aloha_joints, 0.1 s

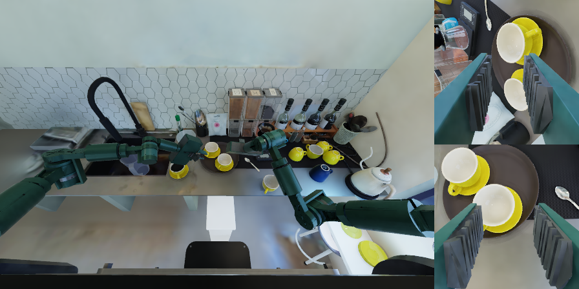R joints -68 102 81 -95 -13 85 27, 557 -104 235, 55 14 -82, 0 -99 -17, 36. L joints 26 63 -4 -87 -51 37 67, 535 77 232, 32 -62 -71, -34 63 -70, 23. Torso joints 122. Base. Camera 62 0 856, 66 0 -75, 0 -100 0
[0.462, 1.091, -0.067, -1.524, -0.898, 0.646, 1.167, 0.29, -1.183, 1.772, 1.409, -1.664, -0.227, 1.479, 0.467, 0.45, 0.122, 0.000, 0.000, 0.000]

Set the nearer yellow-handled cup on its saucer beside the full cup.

[0.462, 1.091, -0.067, -1.524, -0.898, 0.646, 1.167, 0.28, -1.183, 1.772, 1.409, -1.665, -0.227, 1.479, 0.467, 0.45, 0.122, 0.010, 0.001, 0.000]
